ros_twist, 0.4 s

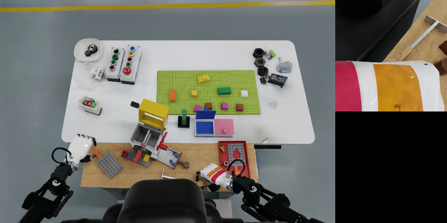R 208 -146 18, -41 65 -64, 83 56 4, 25, tips -71 112 181, -80 167 200, -69 120 145, -87 120 134, -108 124 127. L 343 322 47, 8 -41 -91, 100 -1 9, 40, tips -1 137 172, 4 200 183, 17 144 132, 32 153 122, 53 161 116. Camera 19 -29 1207, 41 2 -91, 2 -100 -2

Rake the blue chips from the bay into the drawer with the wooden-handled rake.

right_twist: {linear: {x: 0.000, y: 0.001, z: -0.009}, angular: {x: 0.00, y: 0.00, z: 0.00}}
right_gripper: {position: 0.011}
right_thumb: {thumb_x: 0.000, thumb_y: 0.000, thumb_z: 0.000}
right_index: {index_x: 0.000, index_y: 0.000, index_z: 0.000}
right_middle: {middle_x: 0.000, middle_y: 0.000, middle_z: 0.000}
right_ring: {ring_x: 0.000, ring_y: 0.000, ring_z: 0.000}
right_little: {little_x: 0.000, little_y: 0.000, little_z: 0.000}
left_twist: {linear: {x: 0.000, y: 0.000, z: 0.000}, angular: {x: 0.00, y: 0.00, z: 0.00}}
left_gripper: {position: 0.045}
left_thumb: {thumb_x: 0.000, thumb_y: 0.000, thumb_z: 0.000}
left_index: {index_x: 0.000, index_y: 0.000, index_z: 0.000}
left_middle: {middle_x: 0.000, middle_y: 0.000, middle_z: 0.000}
left_ring: {ring_x: 0.000, ring_y: 0.000, ring_z: 0.000}
left_little: {little_x: 0.000, little_y: 0.000, little_z: 0.000}
